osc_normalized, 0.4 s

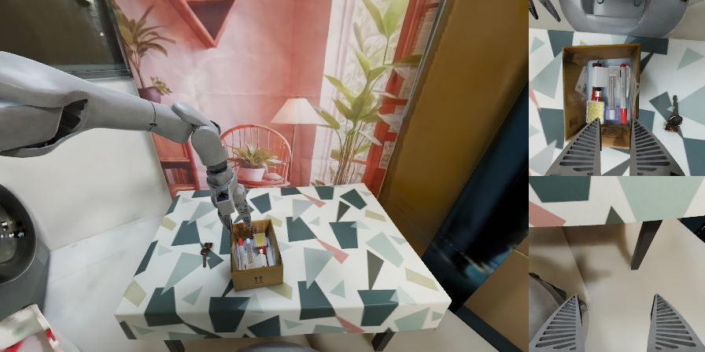R 242 -359 -182, 51 -1 -86, 0 -100 1, 119. L 551 118 133, 2 -18 -98, -17 97 -18, 50. Base. Camera 40 24 661, 85 2 -53, 1 -100 -1

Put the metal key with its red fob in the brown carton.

[0.000, 0.000, 0.000, 0.000, 0.000, 0.000, -0.98, -0.120, 0.634, -0.055, 0.161, 0.029, 0.080, 0.16, 0.000, 0.000, 0.000]
